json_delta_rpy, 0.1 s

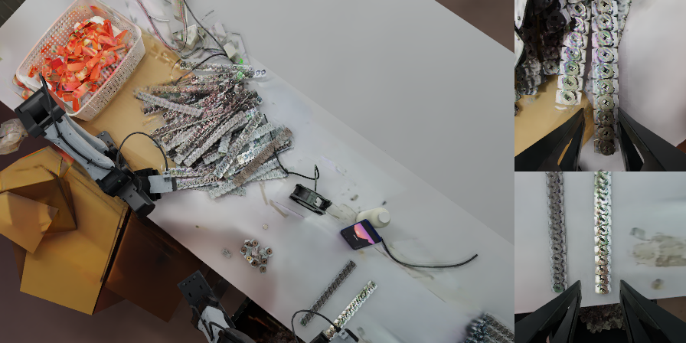R 256 -561 55, 38 9 -92, 22 -97 -1, 52. L 86 118 22, 38 -9 -92, -42 -90 -8, 45. Camera 251 -194 1323, 9 13 -99, 83 -56 0

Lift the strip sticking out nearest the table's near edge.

{"right": {"grip": 0.54}, "left": {"position": {"x": 0.0, "y": 0.3, "z": -0.1}, "grip": 0.45}}
